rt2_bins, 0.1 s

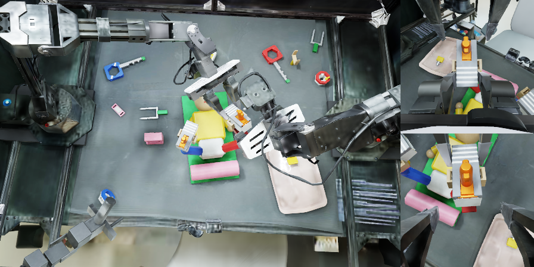R -81 -93 239, 38 31 -87, 60 -80 -2, 69. L -30 -49 207, -63 -50 -59, -62 78 0, 31. Camera -292 25 909, 28 0 -96, 5 -100 1

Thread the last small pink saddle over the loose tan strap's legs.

0 128 128 128 128 128 128 0 128 128 126 127 127 128 255
